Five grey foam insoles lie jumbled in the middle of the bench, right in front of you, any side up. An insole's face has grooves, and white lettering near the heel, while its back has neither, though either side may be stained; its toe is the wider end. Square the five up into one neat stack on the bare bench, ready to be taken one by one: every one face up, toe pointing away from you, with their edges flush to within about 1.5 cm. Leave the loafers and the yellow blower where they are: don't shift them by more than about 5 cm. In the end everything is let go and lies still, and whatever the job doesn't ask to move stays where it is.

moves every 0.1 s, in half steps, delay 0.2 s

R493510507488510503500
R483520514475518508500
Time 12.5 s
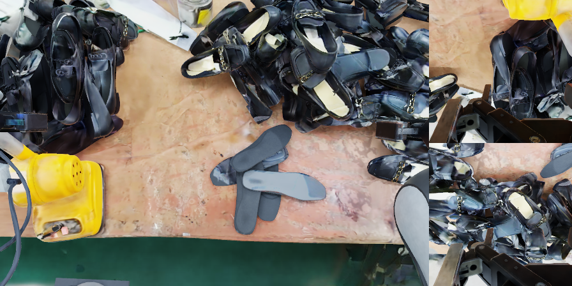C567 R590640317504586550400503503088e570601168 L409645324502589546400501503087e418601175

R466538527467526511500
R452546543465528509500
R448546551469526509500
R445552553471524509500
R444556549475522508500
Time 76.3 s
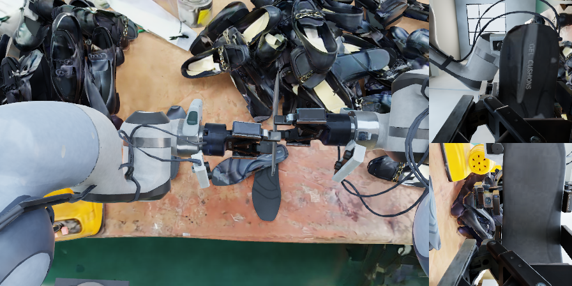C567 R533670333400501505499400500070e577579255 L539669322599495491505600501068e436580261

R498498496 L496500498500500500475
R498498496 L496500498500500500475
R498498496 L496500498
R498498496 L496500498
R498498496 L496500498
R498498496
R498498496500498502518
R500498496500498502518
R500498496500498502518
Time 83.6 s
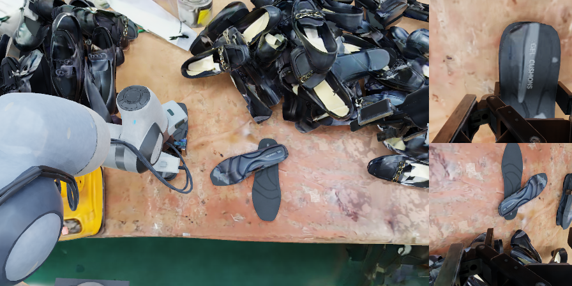C567 R583669327449586502414449505088e580575217 L467734341508600503401507512066e435583268

L498494496
L498494496
L498494496
L498494496
L498494496
L496494496
L495496494
L495498494
L495500494
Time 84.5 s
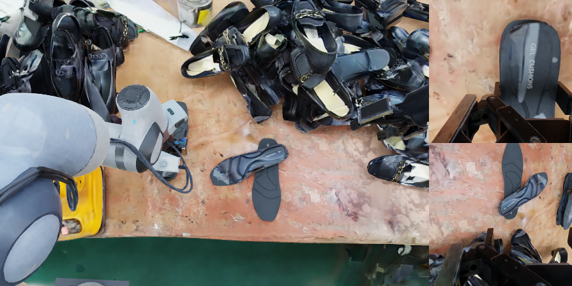C567 R583669327449586502414449504088e580575217 L467733341508600504401508512066e435583268

L496500496
hold
hold
hold
hold
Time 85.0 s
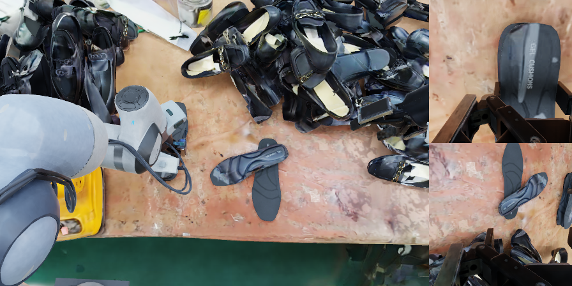C567 R583669327449586502414449504088e580575217 L467733340508600503401507512066e434582267

R498502500508486495500 L500508498498500504490
R494506501513472491500 L500516496499498508490
R488516501519460486500 L500516496499498508490
R482524502520456482500 L502516496
R472538503520452482500 L502514500
R464548501520452480500 L500514502
R458562500518450480500 L498514502
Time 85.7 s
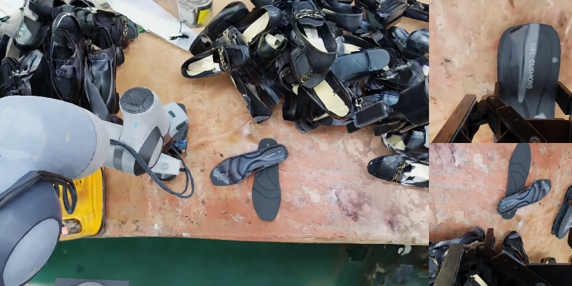C567 R582670328453588501413454483088e580575218 L467733340505600504401504512066e435582267

R454570500518450480500 L498514502
R448576501516450482500 L500512502498500500515
R446580501516450482500 L502512504498500500515
R444584501514450483500 L503486506500500500515
R444584503512450483500 L505462508500500500509
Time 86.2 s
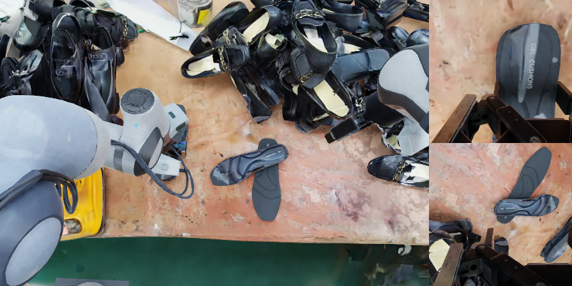C567 R572679330462593499420466451088e580575221 L466734339504600503401504512069e435582267

R460566500509464485500 L505458508
R464560501507468487500 L504430504500500500507
R468558501507468487500 L502408500500500498507
R468558501509466487500 L502392498502500498507
R464564501507466487500 L500380496
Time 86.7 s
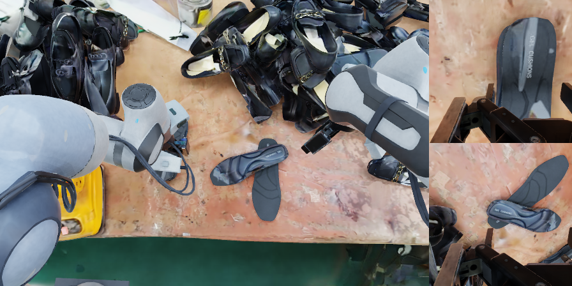C567 R562692332470595496434476429088e578574228 L466731340503600502401503512084e434582266

R460566502507464487500 L499376494
R460568502507464487500 L499378492
R456574502507460487500 L499410492
R452578504507458487500 L497442494
R464564501505466489500 L497470494
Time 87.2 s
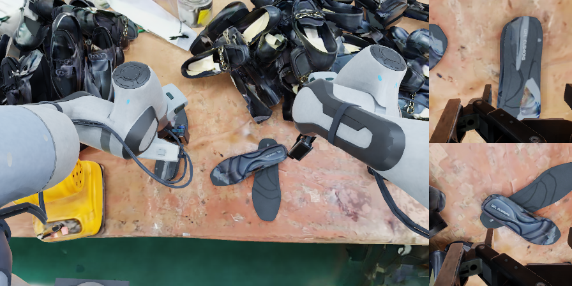C567 R554702334477597495450484415088e574575237 L467713341504600503401503511087e428577254

R462566504505462487500 L497486494
R460568506505458487500 L497492494
R471552509503466490500 L497492494
R467556511503464490500 L498492496
R467558513503460490500 L498492496
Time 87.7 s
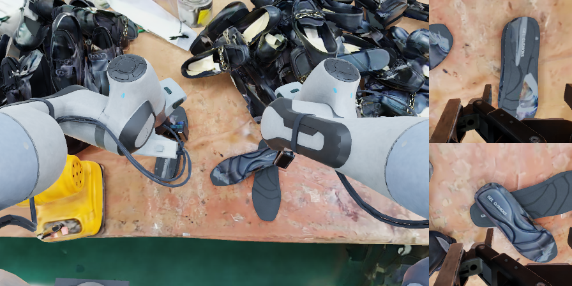C567 R545714334485599493472489405088e568576247 L467709340504600503401504511087e425576250

R475546512501468492500 L498492496
R475548510501466490500 L498492496
R479546510501464490500 L498494496
R481540510501466490500 L498498496
R483538508501466492500
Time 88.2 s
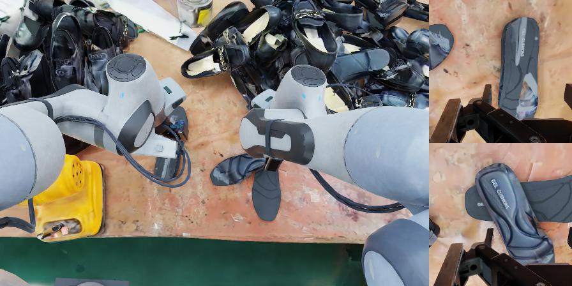C567 R538723336491599491493491401088e563580256 L467708340504600503401504512087e425576249

R487534507501470492500
R491528507501472494500
R494524505499476494500
R496516504500482496500 L500502504
R498516504499478494500 L500502504
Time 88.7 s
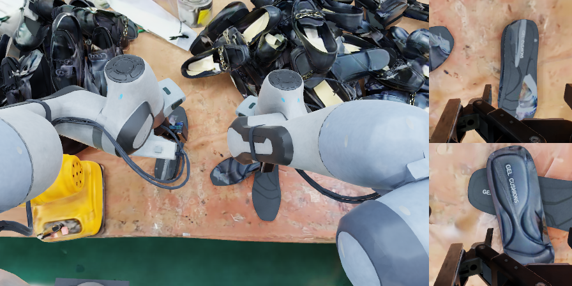C567 R535729337497599490512491401088e558583261 L466707339504600503401504512087e424575248

R500516502499474494500 L502502504
R500518500499470492500 L502502504
R500516498499474494500 L502502504
R500512498500484496500 L502502504
R502506500500492496500 L502500504
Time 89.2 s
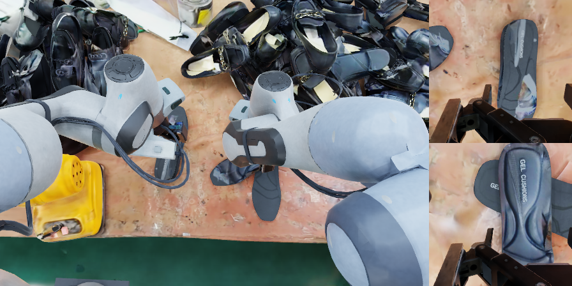C567 R534732338502599490527490404088e557584264 L466707339504600503401504511087e424575248

R504502502 L502500504
R506500499 L502500504
R506500497 L502500504
R506500497 L502502504
R504500498 L502502504
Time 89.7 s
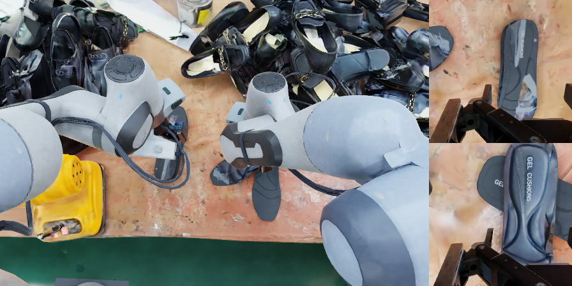C567 R533733338504599490532489406088e556585265 L466707339504600503401504511087e424575248

R504500498 L502500504
R504500498 L500500504
R504500496
R504500496
R504500496
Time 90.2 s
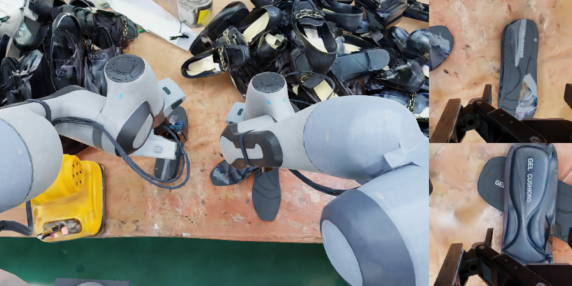C567 R533733338504599490532489406088e556585265 L466707340504600503401504512087e424575248

R504500496
R504510496500500502500
R504518496502500502500
R504524496504500504500
R500520500506500503500
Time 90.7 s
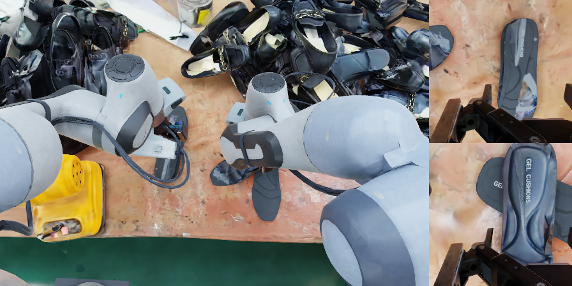C567 R534734337504599490531489406088e556585265 L466707340504600503401504511087e424575248

R498520500504500504500
R496518500
R494518503
R494518503
R494518503
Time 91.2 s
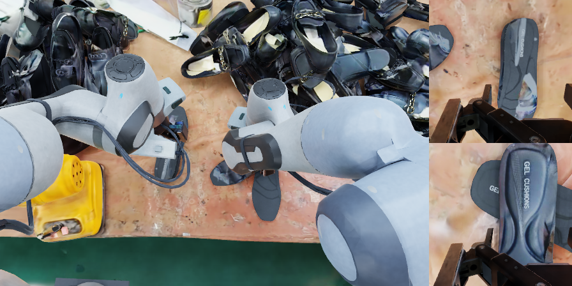C567 R535737337505599490531489406088e555586267 L466707340504600503401504511087e424575249

R492512503
R492508503
R492504505
R492502505
R492502505
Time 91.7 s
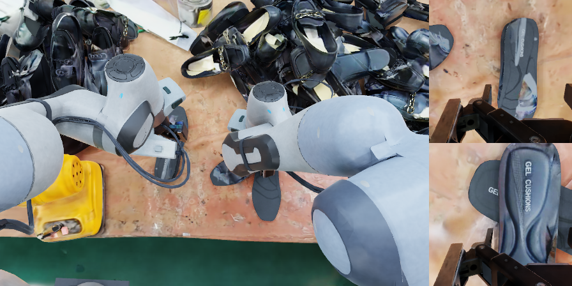C567 R535739336505599490531489406088e554587268 L466707340504600503401504511087e424575249

R492502505
R492502503
R494502501
R496502498
hold
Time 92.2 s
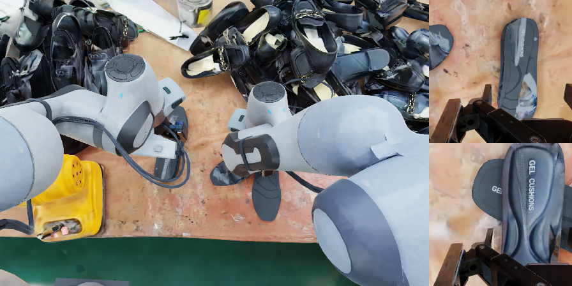C567 R534739337504600492531491405088e555587268 L466707340504600503401504511087e424575249

hold
hold
hold
hold
R502498500500498500494
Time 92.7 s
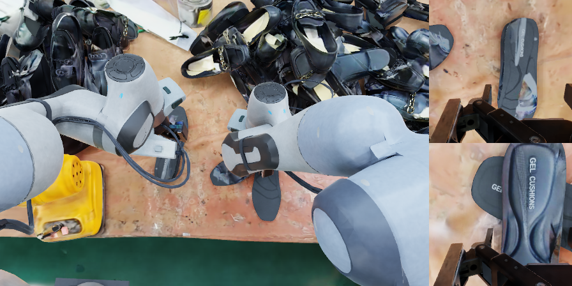C567 R534740337503600492531491405088e555587269 L466707340504600503401504511087e424575249

R500498500500500500494
R500498500500500500490
hold
R500498500500500500493
hold
